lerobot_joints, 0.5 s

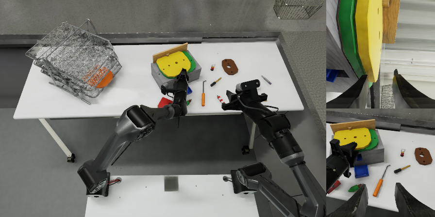R joints 16 45 -41 -2 30 2, 261 -228 285, 85 20 -48, 23 -97 1, 32. L joints -51 136 -87 -53 -53 -59, 477 -76 127, 98 -19 -7, 8 3 100, 31. Camera -141 47 895, 49 -2 -87, -3 -100 1
{"right_j1.pos": 15.7, "right_j2.pos": 44.5, "right_j3.pos": -41.2, "right_j4.pos": -1.9, "right_j5.pos": 29.6, "right_j6.pos": 2.2, "right_grip.pos": 32, "left_j1.pos": -50.8, "left_j2.pos": 135.8, "left_j3.pos": -86.6, "left_j4.pos": -53.4, "left_j5.pos": -53.0, "left_j6.pos": -58.7, "left_grip.pos": 31}

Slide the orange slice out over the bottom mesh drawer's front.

{"right_j1.pos": 15.7, "right_j2.pos": 44.5, "right_j3.pos": -41.2, "right_j4.pos": -1.9, "right_j5.pos": 29.6, "right_j6.pos": 2.2, "right_grip.pos": 33, "left_j1.pos": -52.6, "left_j2.pos": 135.3, "left_j3.pos": -85.6, "left_j4.pos": -56.0, "left_j5.pos": -55.2, "left_j6.pos": -57.9, "left_grip.pos": 33}
